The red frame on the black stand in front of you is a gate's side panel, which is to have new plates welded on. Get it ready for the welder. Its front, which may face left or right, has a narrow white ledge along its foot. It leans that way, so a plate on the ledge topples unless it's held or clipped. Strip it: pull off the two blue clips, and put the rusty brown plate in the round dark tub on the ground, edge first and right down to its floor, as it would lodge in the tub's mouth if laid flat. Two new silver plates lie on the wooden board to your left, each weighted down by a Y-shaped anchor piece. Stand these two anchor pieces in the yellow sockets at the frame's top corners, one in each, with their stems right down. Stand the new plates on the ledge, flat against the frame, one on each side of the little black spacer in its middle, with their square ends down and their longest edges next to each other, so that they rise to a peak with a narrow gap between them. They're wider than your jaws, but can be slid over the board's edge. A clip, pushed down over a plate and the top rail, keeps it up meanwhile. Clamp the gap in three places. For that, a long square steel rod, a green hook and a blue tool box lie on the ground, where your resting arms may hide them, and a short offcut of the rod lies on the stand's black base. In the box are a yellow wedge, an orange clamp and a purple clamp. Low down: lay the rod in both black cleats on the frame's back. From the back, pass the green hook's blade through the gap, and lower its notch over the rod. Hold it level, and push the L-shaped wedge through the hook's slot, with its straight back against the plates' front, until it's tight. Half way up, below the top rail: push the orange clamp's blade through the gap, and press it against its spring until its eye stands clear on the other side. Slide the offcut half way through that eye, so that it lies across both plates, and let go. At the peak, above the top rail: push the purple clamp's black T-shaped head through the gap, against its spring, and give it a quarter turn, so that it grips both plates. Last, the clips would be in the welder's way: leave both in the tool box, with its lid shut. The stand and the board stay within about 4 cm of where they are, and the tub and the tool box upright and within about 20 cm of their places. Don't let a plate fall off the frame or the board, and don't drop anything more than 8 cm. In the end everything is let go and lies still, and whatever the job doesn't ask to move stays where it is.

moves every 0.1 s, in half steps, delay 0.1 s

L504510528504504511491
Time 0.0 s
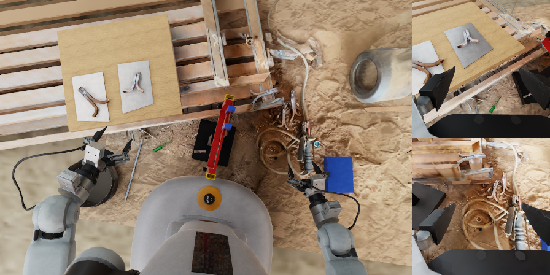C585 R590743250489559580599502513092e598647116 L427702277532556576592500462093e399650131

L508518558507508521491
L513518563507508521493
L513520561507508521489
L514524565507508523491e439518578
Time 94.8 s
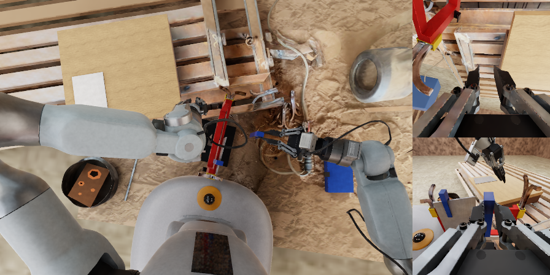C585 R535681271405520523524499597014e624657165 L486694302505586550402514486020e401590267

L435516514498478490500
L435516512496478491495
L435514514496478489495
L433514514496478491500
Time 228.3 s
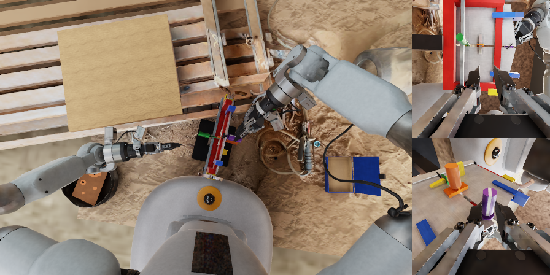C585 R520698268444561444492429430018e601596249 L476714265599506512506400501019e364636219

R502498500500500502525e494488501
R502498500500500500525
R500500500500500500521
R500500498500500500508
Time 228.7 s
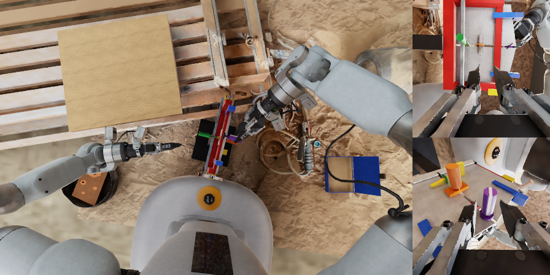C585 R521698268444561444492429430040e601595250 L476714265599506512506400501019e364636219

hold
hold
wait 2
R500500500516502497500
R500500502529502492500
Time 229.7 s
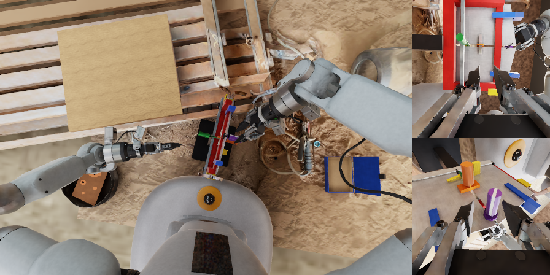C585 R521698270448579468485455412041e609587239 L476714265599506512506400501019e364636219

R496496489533498491500
R496496491533500491500
R496496489533500493500
R497498488533500493500
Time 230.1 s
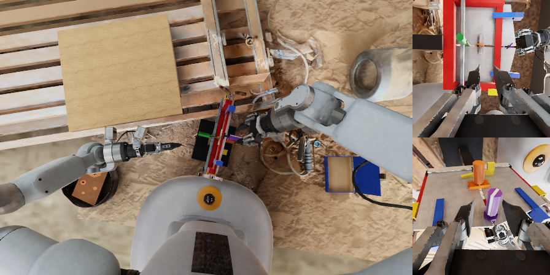C585 R521698270453588491481480404041e615582230 L476714265599506512506400501019e364636219

R495498487533500493500
R495498487533500491500e510482471
R497498484517498494500e499484488
R497500484
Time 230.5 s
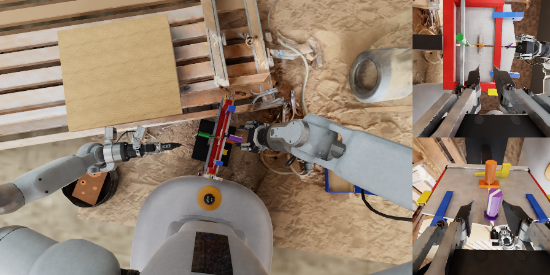C585 R521698269458590510480501402041e618581224 L476714265599506512506400501019e364636219

hold
hold
hold
R500498500498500502488
R500498502497500503488
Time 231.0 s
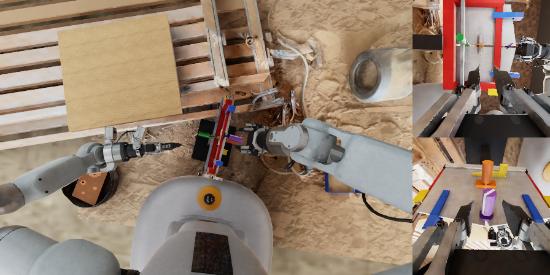C585 R520698268458590509481500402039e618580223 L476714265599506512506400501019e364636219

R503498505498500500461
R501498504500500500467
R500500502500500500480
R500500502500500500483
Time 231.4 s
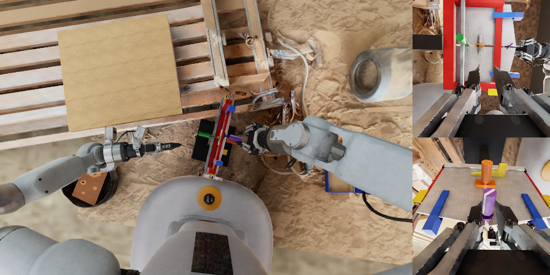C585 R521698268457590508481500402018e618580224 L476714265599506512506400501020e364636219

R500498502500500500483
R500500500500500500483
R496500501492500502490
R492502502486500503490
R492502502475498505490e474490532
R494498501467498509490e470494539
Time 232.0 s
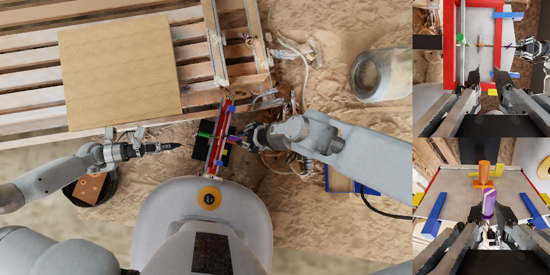C585 R520698268456590498482489402018e616580227 L476714265599506512506400501020e364636219

R497498505465500509490
R497500505464500512490
R497500505464498512490
R497500505465498509490
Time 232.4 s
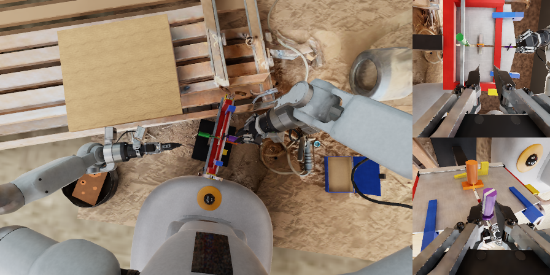C585 R520698267450582473485462409018e610582236 L476714265599506512506400501020e364636219

R495500505465500509490
R495500505463500510490
R497500505467500509490
R497502505473500508490
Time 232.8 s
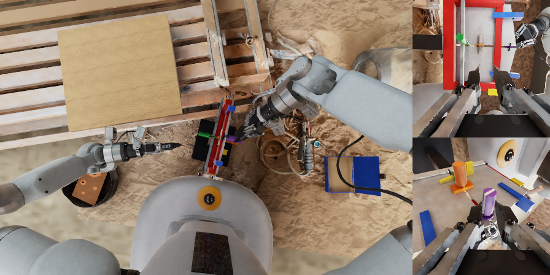C585 R520697267446570453489439422018e603588245 L476714265599506512506400501020e364636219

R497502505481500506490
R497502505489500504490
R499502504
R501500504
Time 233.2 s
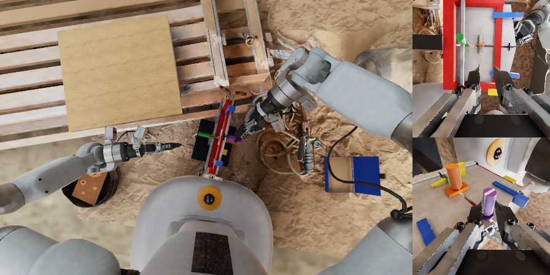C585 R521698268444563446491431428018e600592249 L476714265599506512506400501020e364636219

hold
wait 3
R498498500500500500523
R498500500500500500523
R500500500500500500519
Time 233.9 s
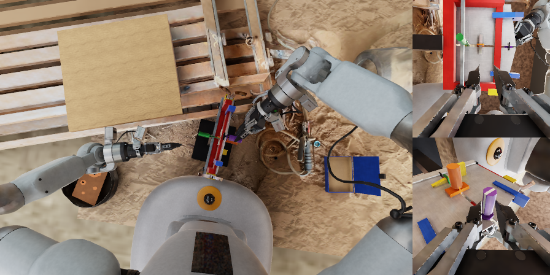C585 R521697268444563446491431428033e600592249 L476714265599506512506400501020e364636219

R500500500500500500507
hold
hold
hold
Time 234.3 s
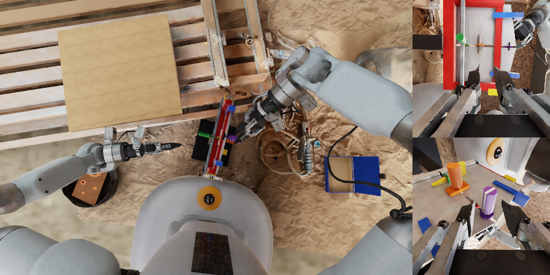C585 R520697268444563446491431428039e601592249 L476714265599506512506400501020e364636219

hold
R517482515
R533464532502502502500
R529472541514508507500
R519486533521512514500
R508492519525512519500
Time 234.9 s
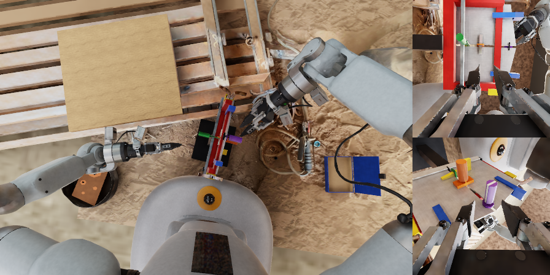C585 R526693275438564454492437423039e605591244 L476714265599506512506400501020e364636219

R501492514527512523500
R499492513527514523500
R499494513527514523500
R499494513527514523495
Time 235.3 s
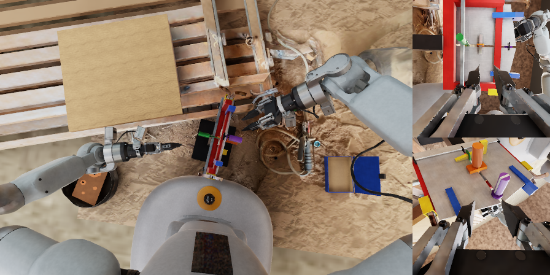C585 R526691280424560475492454412039e617594233 L476714265599506512506400501020e364636219

R498496511527514523495
R500498510527512523494
R500498510525512523500
R501498512525514521500
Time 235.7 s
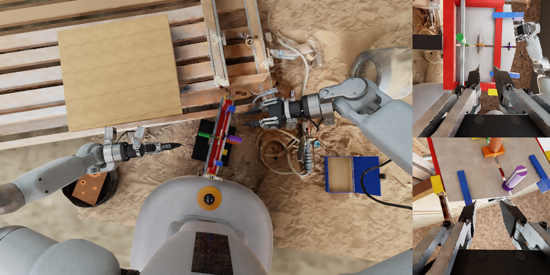C585 R526690284413550495489472405033e625599223 L476714265599506512506400501020e364636219

R501498512527514521500
R498498511525512521500
R500500508520512518500
R501500506517510513500e513532477
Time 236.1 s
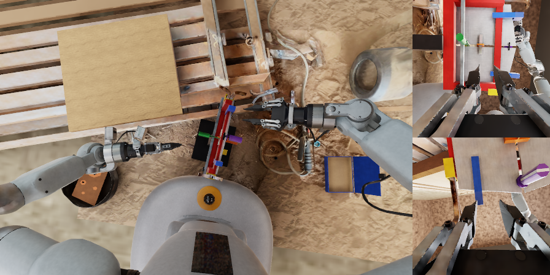C585 R526689287407536513482489402032e630606216 L476714265599506512506400501020e364636219

R499498506517508513495
R498496509518508517495
R500502508517508515500
R505506505508506507500e507528484
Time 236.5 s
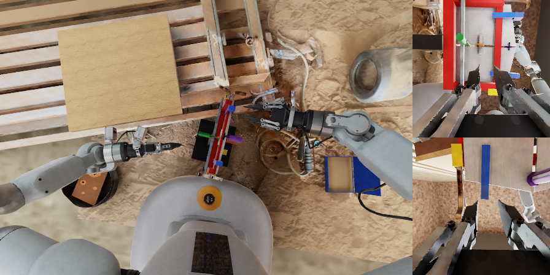C585 R526688289405523522477500403028e631611213 L476714265599506512506400501020e364636219

R504504499e505518487
hold
hold
hold
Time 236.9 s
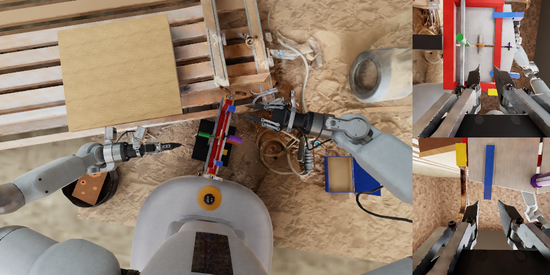C585 R527689290405523523476500403028e631614213 L476714265599506512506400501020e364636219

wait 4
R477508505
R453514512
R449510511
R459508507e493528514
R473506506e498530500
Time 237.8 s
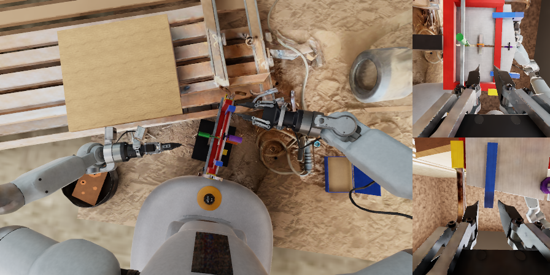C585 R518692292406524523476500403028e630616217 L476714265599506512506400501020e364636219

R480500504
R491500504
R496500501
R498500500502500500472
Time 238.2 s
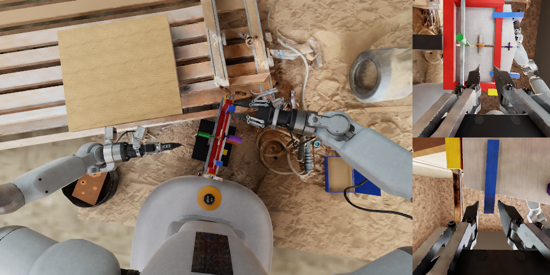C585 R516692292405523523476500403028e629619217 L476714265599506512506400501020e364636219

R498498500502500500472
R498498500500500500482
R500498500500500500487
R500498502500500500487
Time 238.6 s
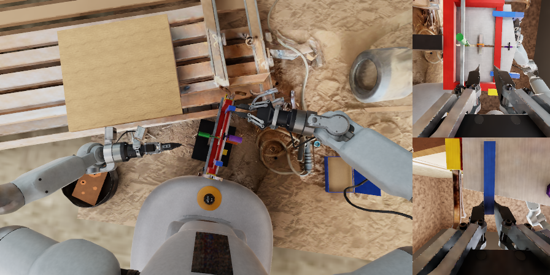C585 R516692292406523523476500403014e630618216 L476714265599506512506400501020e364636219

R500498502500500500487
R502472500
R502446500
R502430502e516490462
R502430500e514494462
R502432498
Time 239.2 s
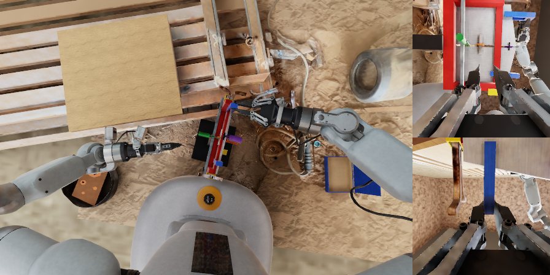C585 R517680292406524523476500403014e632615211 L476714265599506512506400501020e364636219

R500432498
R500456500
R500484500
hold
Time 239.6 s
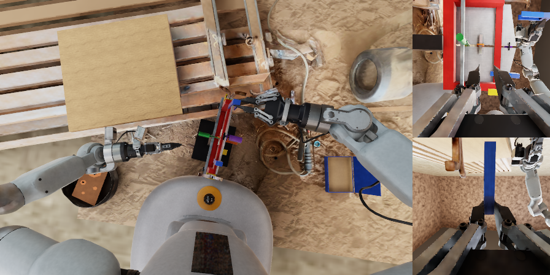C585 R517672292406523523476500403014e634613206 L476714265599506512506400501020e364636219

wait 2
R529500490499502496490
R557498482496502493490
R567496486498504490490
R558516486497504486490
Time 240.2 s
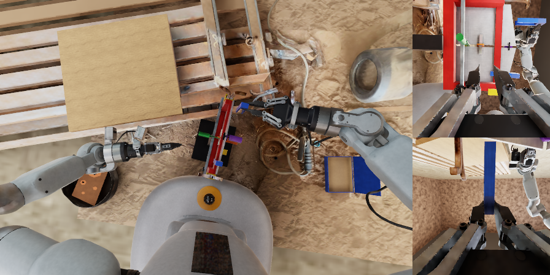C585 R526672289407528524475500403014e635612200 L476714265599506512506400501020e364636219

R552538483494504483490
R549546481492504483490
R549546481494504483490
R551548481494504483490
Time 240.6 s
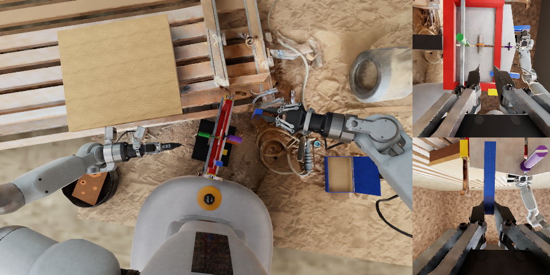C585 R537681286412541525472499404014e637612192 L476714265599506512506400501020e364636219

R549548481492504483490
R529528490496502491490
R531528491496502491490e502510481
R544542487495504485490e503510475
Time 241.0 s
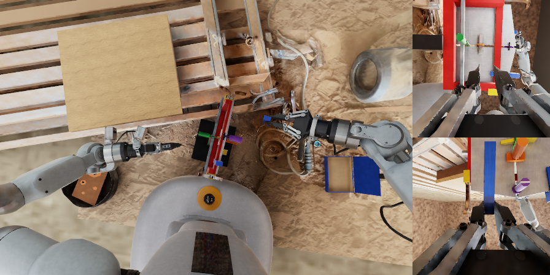C585 R544688282417550524471497404014e637612187 L476714265599506512506400501020e364636219

R554550484494506483490
R531528491496504491490
R530530489496502489490
R544544485495502485490
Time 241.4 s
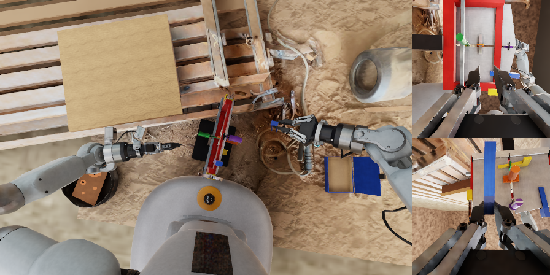C585 R552696279423559524468497405014e637613183 L476714265599506512506400501020e364636219

R554550482492506483490
R535530491496504489490
R533530491496502489490
R544542487495504485490
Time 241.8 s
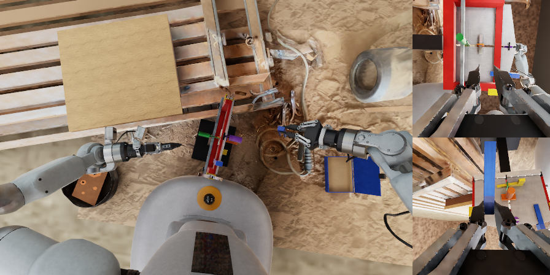C585 R560704276429567523466497406014e637613181 L476714265599506512506400501020e364636219

R554550482492506483490
R533532491496504491490
R533532491496502489490
R546544484494502483490
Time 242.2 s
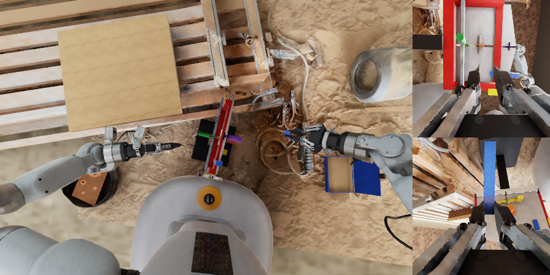C585 R568712274437574522463497407014e637613180 L476714265599506512506400501020e364636219

R553552481492504483490
R532532489496504491490
R535532491496504489490
R546544484495504485490
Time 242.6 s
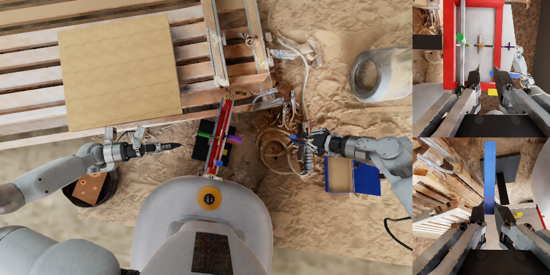C585 R576719271445581521461497408014e637613179 L476714265599506512506400501020e364636219

R553552481492504483490
R534534487496502489490
R532532489496502489490
R544544485493504485490
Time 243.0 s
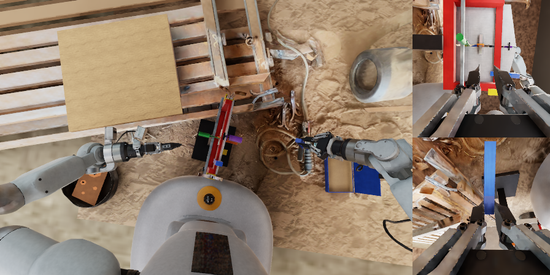C585 R584727268453586518459497409014e637614179 L476714265599506512506400501020e364636219

R553554481492504481490e500512502
R534532489496502489490e500510498
R530530489496504491490
R546542486495504485490
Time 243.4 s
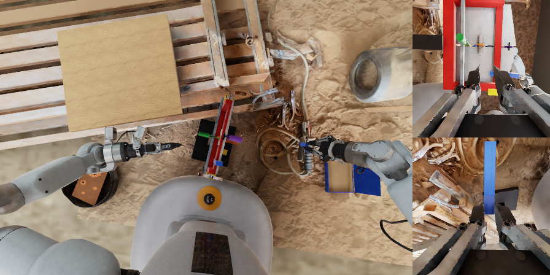C585 R592735265462591516456498410014e637615180 L476714265599506512506400501020e364636219

R555552478492504481490
R532532487496502489490
R532532489496502489490
R546544484495504485490
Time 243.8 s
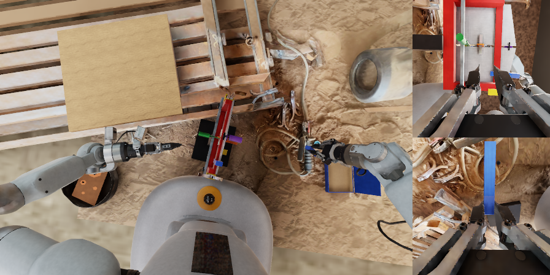C585 R600743262472595513454499411014e637616182 L476714265599506512506400501020e364636219

R555554478492504481490
R534534485494502489490
R532532489496502489490
R546542484495502485490
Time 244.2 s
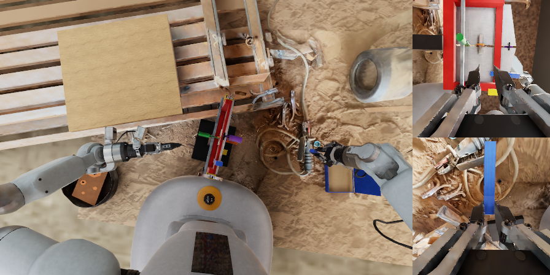C585 R608750259482598510452500412014e637617185 L476714265599506512506400501020e364636219

R552552477492504483490
R536532486496502489490
R534532487494502489490
R548542484493504485490
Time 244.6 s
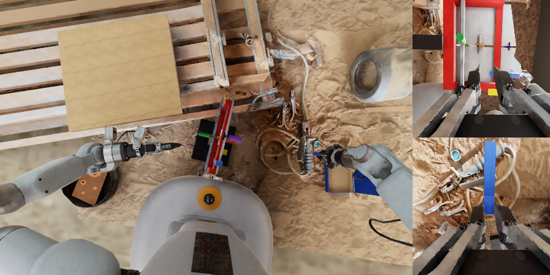C585 R616758256491599506451501413014e637619189 L476714265599506512506400501020e364636219

R555552478492504483490
R535532484494502491490
R534530485494502491490
R548540484493504487490
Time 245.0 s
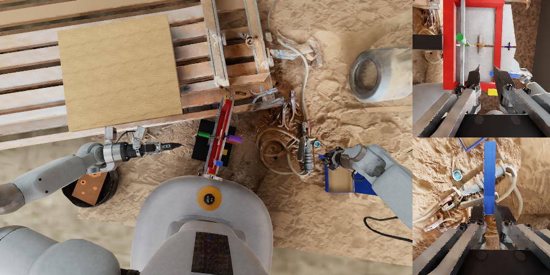C585 R624766253500600502449501414014e636621194 L476714265599506512506400501020e364636219

R556550476491504486490
R538532486496502491490
R538530486496504491490
R547540482494504489490e488516539
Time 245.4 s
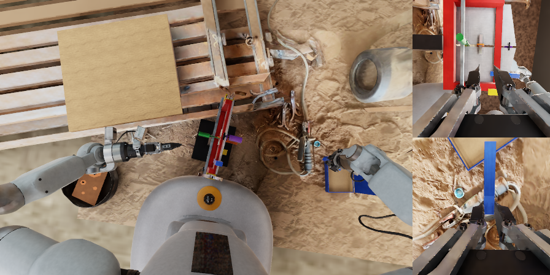C585 R632773249507600498447502415014e635624199 L476714265599506512506400501020e364636219

R559548477491504486490e485522546
R542528487494502491490
R541528489494502491490
R550540483492504490490
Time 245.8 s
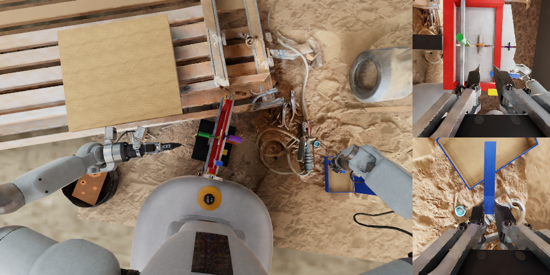C585 R640780246514599493445501416014e632628205 L476714265599506512506400501020e364636219

R557548478491504488490
R540530485496502491490
R536532488496502493490
R542544487494504491490
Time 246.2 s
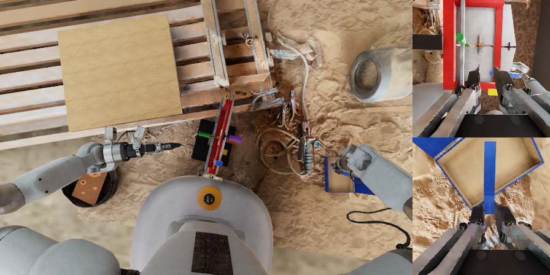C585 R648788243519597488443501418014e629634210 L476714265599506512506400501020e364636219

R548546484494504489490
R533528491496502493490
R518528498
R509534502
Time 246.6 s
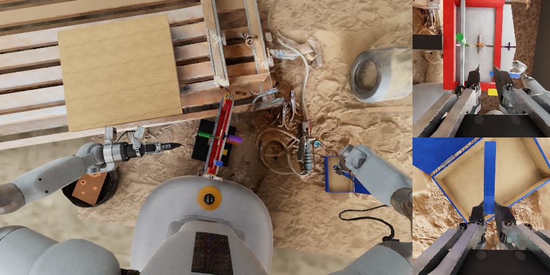C585 R654795241524596485442501419014e626641214 L476714265599506512506400501020e364636219

R506534499
R508526500
R506520501
R504516501
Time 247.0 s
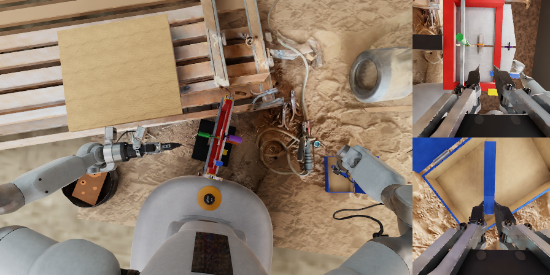C585 R654801240524596484442501419014e623647216 L476714265599506512506400501020e364636219

R504514501
R505514503500500498490
R505514503
R502514502
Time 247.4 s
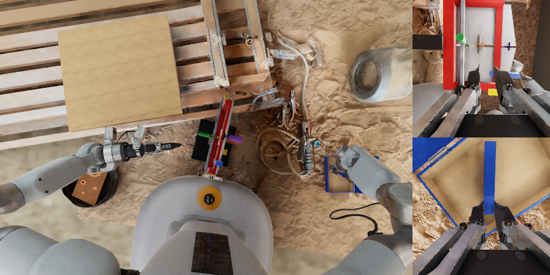C585 R655804240524596484442501419014e621649217 L476714265599506512506400501020e364636219

R504510499
R502504500
hold
hold
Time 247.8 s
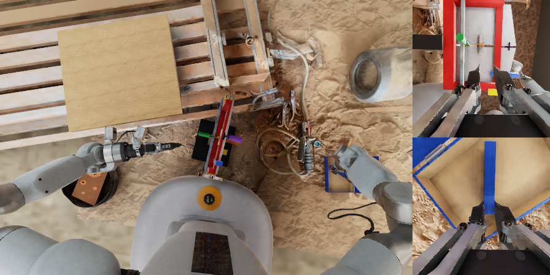C585 R655805240524596484442501419014e620651217 L476714265599506512506400501020e364636219

hold
R500502502500500500515
R500502502500500500515
R500500502500500500512
R500500500500500500505
hold
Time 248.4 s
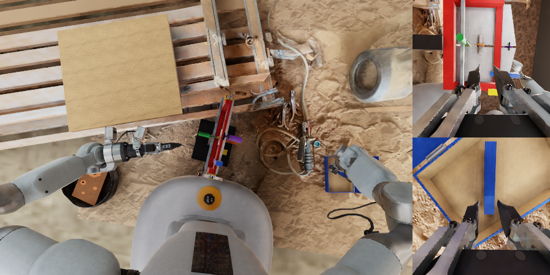C585 R655805240525596484442501419027e620651217 L476714265599506512506400501020e364636219

hold
hold
R491470506
R484442510
R460428513504498509500
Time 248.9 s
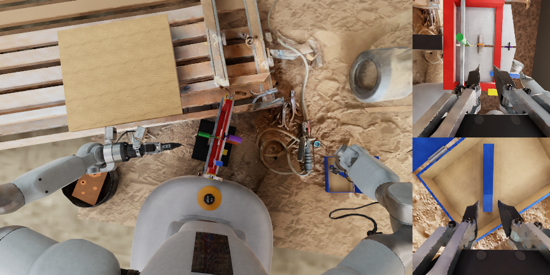C585 R655799241525595484442502419028e623645215 L476714265599506512506400501020e364636219

R432430508508496519500
R415430504509494525500
R404432502512494526500
R400432503512494528500
